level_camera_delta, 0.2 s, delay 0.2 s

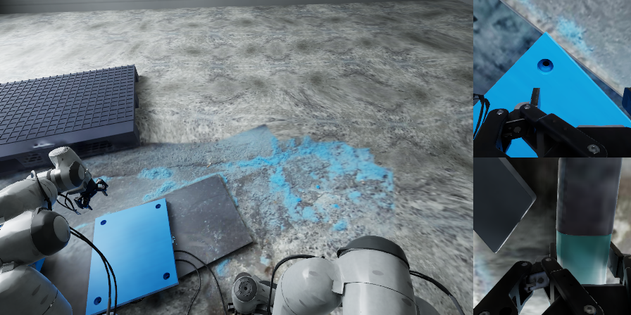R 13 1102 176, 1 100 0, -100 1 -6, 53. L -705 967 609, 3 100 -7, 44 5 90, 87. Camera 1133, -2 73 68, 100 2 0

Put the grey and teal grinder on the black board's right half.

R499448505501500500460 L500500500500500500501
